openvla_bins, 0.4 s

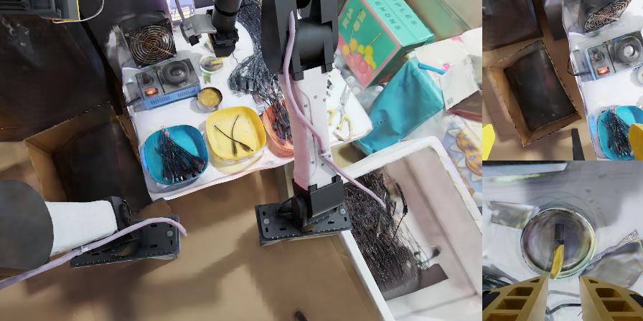R -66 -302 684, -25 34 91, -33 -91 24, 22. L -292 -201 335, -16 -9 98, 99 -7 15, 94. Camera 567, 8 -40 -92

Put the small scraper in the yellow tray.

128 128 128 128 128 128 60 128 128 128 128 128 128 255
